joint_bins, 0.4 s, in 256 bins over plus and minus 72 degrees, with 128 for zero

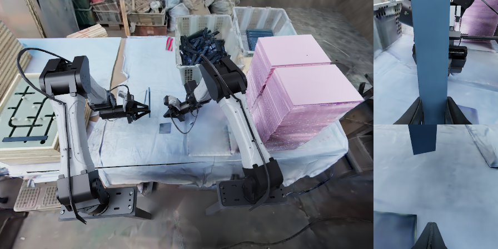R joints 17 161 89 4 -57 -63, 405 42 42, -5 86 -50, 100 5 -1, 0. L joints 9 156 81 -20 84 93, 397 124 116, 15 -98 -11, -99 -15 4, 21. Camera -74 0 768, 50 -7 -86, -7 -100 4

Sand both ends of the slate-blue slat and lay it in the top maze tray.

128 128 128 128 128 128 0 128 128 128 129 128 128 0
